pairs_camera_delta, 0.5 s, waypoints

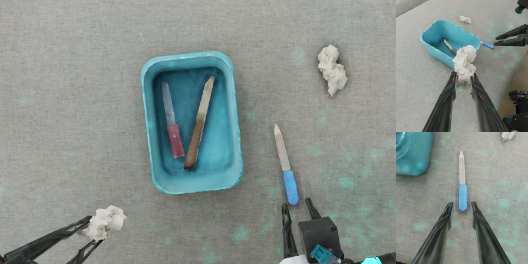R 103 81 675, -14 -71 69, 98 -21 -2, 21. L -96 90 568, 73 -51 46, 60 80 -6, 17. Camera 707, 0 -2 -100

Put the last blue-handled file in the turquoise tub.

R: position x=-1 y=-9 z=+35 rotation rx=+0.4 ry=+0.0 rz=+0.1 grip=+1 | L: position x=+0 y=+0 z=+0 rotation rx=+0.0 ry=-0.1 rz=+0.0 grip=-16
